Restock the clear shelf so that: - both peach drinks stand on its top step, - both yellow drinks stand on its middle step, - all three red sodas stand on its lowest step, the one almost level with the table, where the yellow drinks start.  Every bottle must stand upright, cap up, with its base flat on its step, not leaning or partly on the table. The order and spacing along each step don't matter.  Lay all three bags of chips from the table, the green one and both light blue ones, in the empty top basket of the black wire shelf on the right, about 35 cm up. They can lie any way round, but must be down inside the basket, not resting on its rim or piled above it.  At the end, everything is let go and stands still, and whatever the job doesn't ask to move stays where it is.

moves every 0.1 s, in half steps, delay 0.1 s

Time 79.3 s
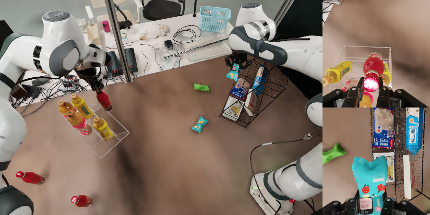C559 R605684421515598490585482451035e631602314 L427659368499600504576503435027e400615252

R573412496498494488490 L461560538499510498490
R563430496498494488490 L471548526499510498490
R567434497498494488490 L470550524497508499490
R573436496497494486490 L469554524497508497490
R582432497494494485490 L462560529495508498490
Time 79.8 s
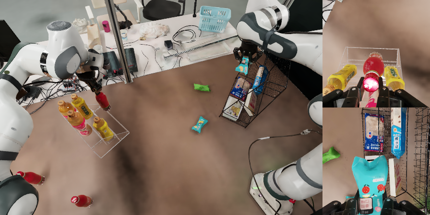C559 R613671421518598488585479451035e632602314 L421672376499600503576503435027e398619257

R573442496495494487490 L469546524497508497490
R578446499497494486490 L467550527499508496490
R585450500497494486490 L467550531500508496490
R596450499494494485490 L462556535500508496490
R582458497495494487490 L468544529500508496490
